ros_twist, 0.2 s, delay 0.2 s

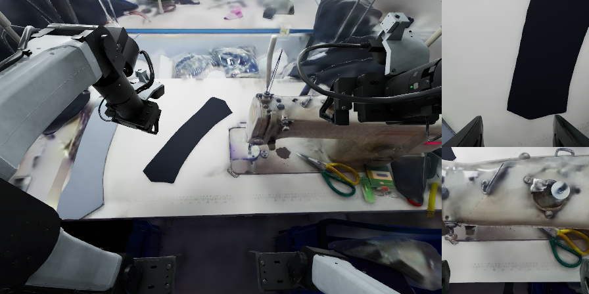R 269 -250 306, 45 1 -89, 0 -100 -1, 98. L 349 183 148, 10 -2 -100, -34 -94 -2, 53. Camera 64 -1 561, 47 -3 -88, -3 -100 2

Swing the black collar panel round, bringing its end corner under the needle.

right_twist: {linear: {x: 0.000, y: 0.000, z: 0.000}, angular: {x: 0.00, y: 0.00, z: 0.00}}
right_gripper: {position: 0.098}
left_twist: {linear: {x: 0.059, y: -0.045, z: -0.102}, angular: {x: 0.07, y: 0.23, z: -0.25}}
left_gripper: {position: 0.043}
